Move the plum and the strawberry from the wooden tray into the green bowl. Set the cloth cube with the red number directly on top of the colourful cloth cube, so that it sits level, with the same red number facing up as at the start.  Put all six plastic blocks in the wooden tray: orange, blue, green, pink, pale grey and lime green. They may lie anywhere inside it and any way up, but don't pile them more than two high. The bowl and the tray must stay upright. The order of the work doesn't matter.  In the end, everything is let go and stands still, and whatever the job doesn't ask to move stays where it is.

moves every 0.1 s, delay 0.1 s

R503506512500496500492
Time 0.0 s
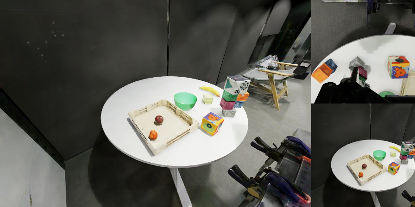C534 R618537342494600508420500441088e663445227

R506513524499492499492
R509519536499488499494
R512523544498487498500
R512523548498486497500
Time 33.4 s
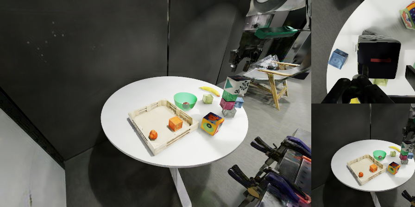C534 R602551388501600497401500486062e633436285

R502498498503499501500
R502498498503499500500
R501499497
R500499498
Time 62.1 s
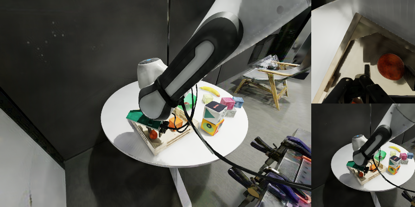C534 R495610343501600501412501547056e573474289

R490512503
R490510503
R491509503
R491508503
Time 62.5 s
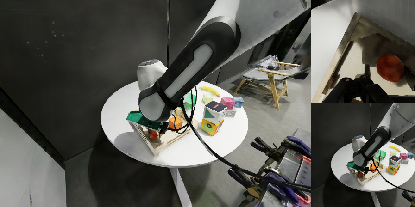C534 R495611343501600501412501547056e573475290

R491508502
R492508502
R495506502
R498504503
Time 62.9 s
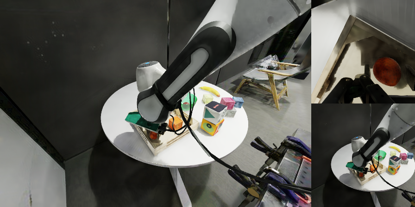C534 R493613343501600500411500547056e572477290

R500500502
hold
R501497499
R501498497
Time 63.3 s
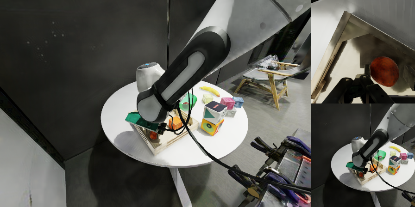C534 R492614344500600500411500546056e572478291

R502498497
R502498498
R503498498
R503498499
R503498499
R503498499
R503497499500500500460
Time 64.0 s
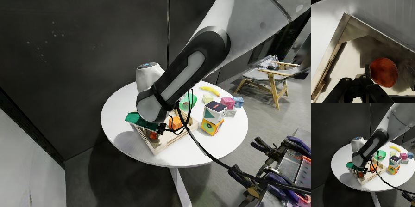C534 R492614344500600500411500546056e572478291

R502497499500500500460
R502496499500500500460
R503496499500500500460
R503496499500500500460
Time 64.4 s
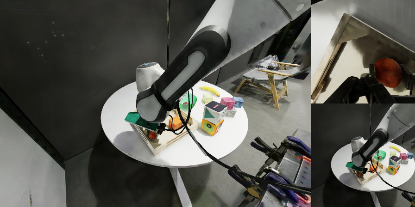C534 R492613344500600500411500546043e572478291

R503496499500500500460
R503483499
R503469499
R506450502
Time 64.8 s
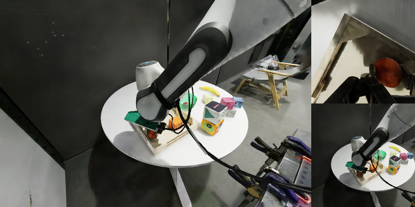C534 R492611344500600500411500546043e573476291

R509435506501498499490
R520433519504493498490
R529437530506488497490
R535453536507486496490
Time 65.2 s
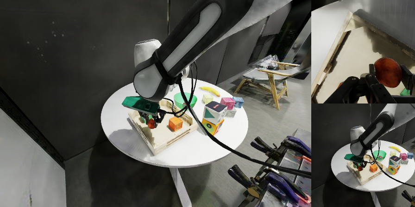C534 R493594347499600500410499544043e577468290

R537468537507486496490
R535478536507486496490
R533484537508486496490
R532486538508486497490
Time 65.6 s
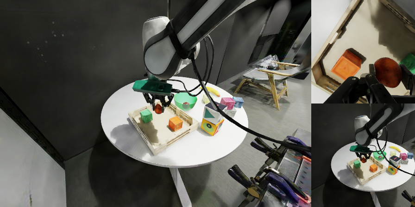C534 R502583358501600505405500532043e584461290

R530486539508486497490
R529487541508486498490
R528488542509486499490
R527489543509486500490
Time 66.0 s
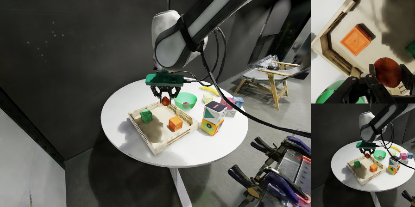C534 R511579369503599510402501520043e587459292

R527492543509485500490
R527494543509485500490
R527495542509485500490
R527497542509485500490
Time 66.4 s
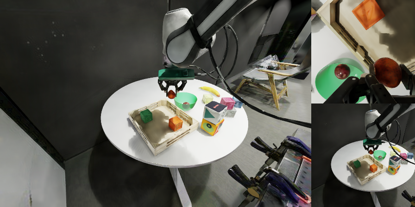C534 R519577381502599516400501507043e591457295

R527499543509485501490
R526500542509485501490
R526503542509485501490
R525507541509485501490
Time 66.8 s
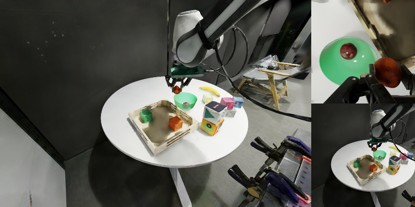C534 R528577394499598521400500494043e594457299

R522510540509485501490
R520517539509485501490
R517525538509485501490
R515530537508486501490
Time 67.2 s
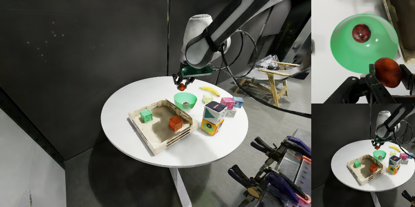C534 R537579405494596527402499482043e598458304

R510539530507489501490
R505546525506491501490
R500547520505493501490
R494546515504495501490
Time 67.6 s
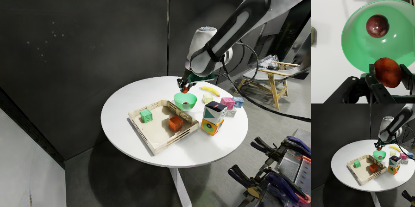C534 R544589411492595530404500474043e598462311

R491541513504496501490
R489535513504497501490
R488523512503497501490
R489520512503498501490
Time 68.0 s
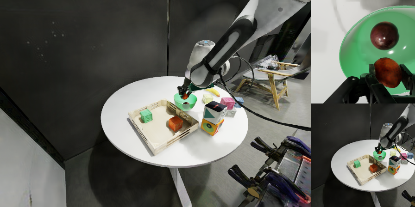C534 R544600412491595530404500472043e596469315

R489517512503498501490
R490517512503498501490
R491515511504498502490
R491515511504498502490
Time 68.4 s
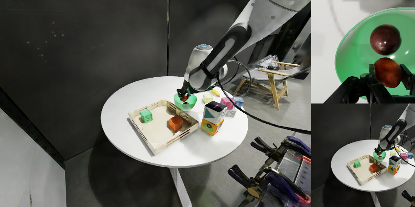C534 R544604412492595530404501471043e595472317

R491515511503498502490
R491514510503499502490
R491514510503499502490
R491514510503499501490
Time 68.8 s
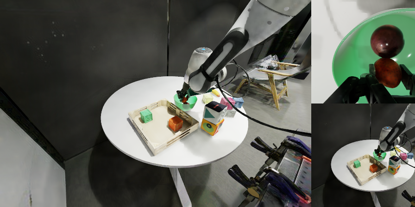C534 R544607412491595530404501471043e594473318

R491512509503499501490
R491510509503499502490
R491508509503499502490
R491506509503499502490
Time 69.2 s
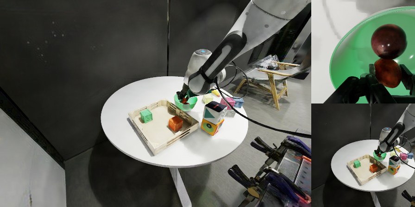C534 R544608413492595530404501471043e594475318

R491506509503499502490
R491505509503499502490
R493506507
R496505505
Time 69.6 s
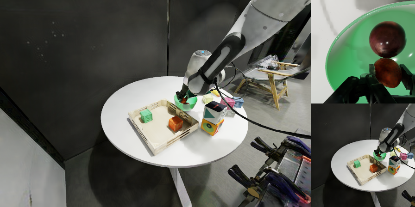C534 R543609414490594531404500471043e593476319

R498503503
R499500502
hold
R500497499
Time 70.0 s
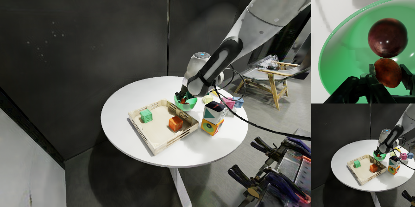C534 R542611415489594533405500470043e593478320

R501498498
R501499498
R501499498
R501499498
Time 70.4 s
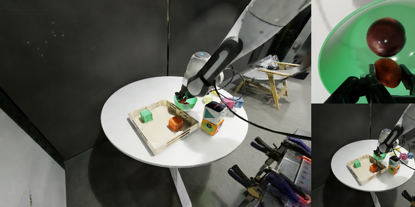C534 R541610415489594533405500470043e593478320

R501499498
R501499498
R501499498
R501498498499500499514
R501497498499500499511
R501497498499500499511
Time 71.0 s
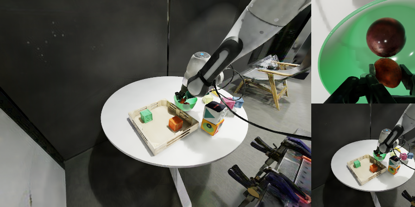C534 R541610415489594533405500470046e593478320

R501496498499500499505
R502484498
R502472498
R506455498
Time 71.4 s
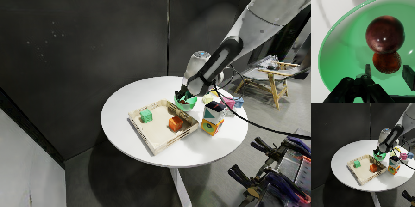C534 R541609416489594533405500470054e594477319

R512442496497502498500
R531443496493505497500
R547449497490508496500
R557467498488510497500
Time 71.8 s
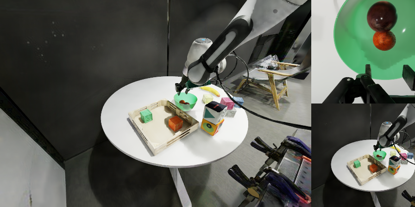C534 R543595418491595531404500473054e597469317

R559483498488510497500
R551495496488509498500
R545504495488508500500
R541508495488507501500
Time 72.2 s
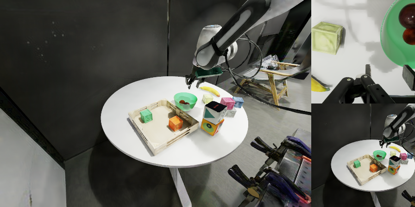C534 R561588420498597523401502485054e605463316

R536509497489506501500
R536510499489506501500
R535511501489506502500
R526510502491505502500
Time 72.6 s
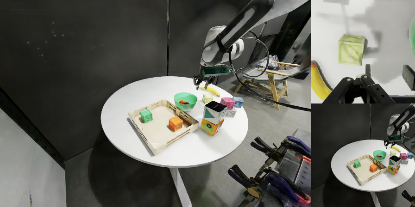C534 R575590420502599514400503494054e609463319

R522512504492504503500
R516514504492503503500
R511515504493502503500
R508515505494502503500
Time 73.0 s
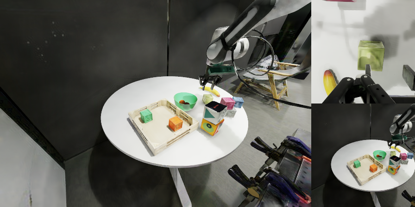C534 R585592420503600507400503500054e613463321

R505514505495501503500
R502513505495501503500
R499510504496500503500
R498510504496499503500
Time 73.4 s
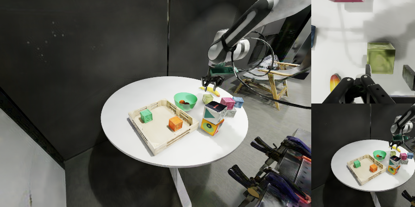C534 R589595421503600503400503504054e614465323

R498510504496499503500
R498510504496499503500
R497511504497499504500
R496511503498499504500
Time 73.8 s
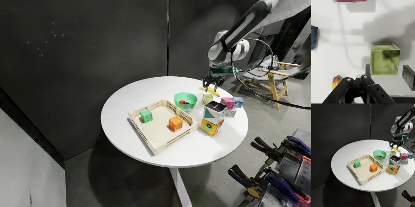C534 R591596421503600502400503505054e614466324

R495510503498498504500
R494508503498498503500
R493506504499498503500
R492505504499498503500
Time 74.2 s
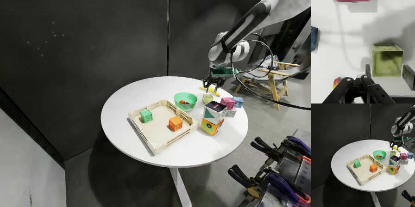C534 R592598421503600501400503505054e615467325

R493505504499498503500
R493505503499498503500
R494505503499498503500
R496504502
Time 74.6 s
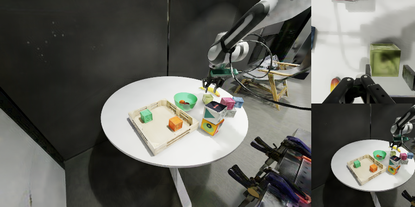C534 R591598422501600501400501504054e614467325

R498502501
hold
hold
hold
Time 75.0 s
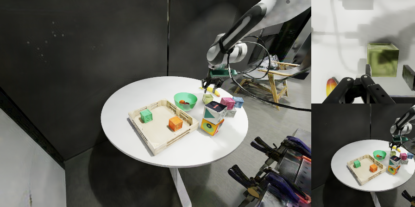C534 R590599422500600500400500503054e614469326

hold
hold
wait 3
R500510499500500500526
R500518499500500500526
